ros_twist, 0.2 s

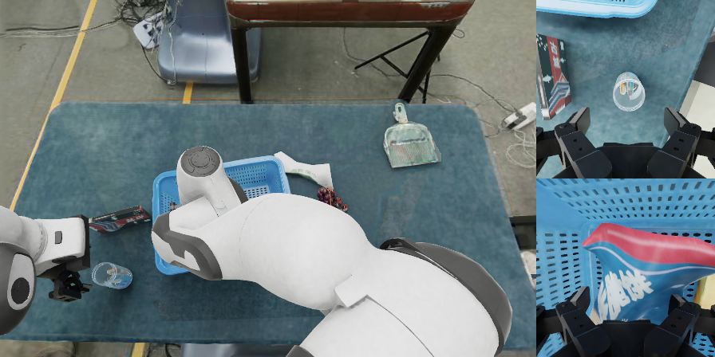R 480 183 41, -2 22 -98, 21 -95 -21, 80. L 320 373 180, -1 0 -100, -95 -30 1, 80. Camera 234 -24 853, 41 3 -91, 4 -100 -1

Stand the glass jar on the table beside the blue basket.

right_twist: {linear: {x: -0.002, y: -0.002, z: 0.001}, angular: {x: -0.02, y: 0.02, z: 0.03}}
right_gripper: {position: 0.085}
left_twist: {linear: {x: -0.011, y: 0.000, z: 0.003}, angular: {x: 0.00, y: 0.02, z: 0.00}}
left_gripper: {position: 0.080}
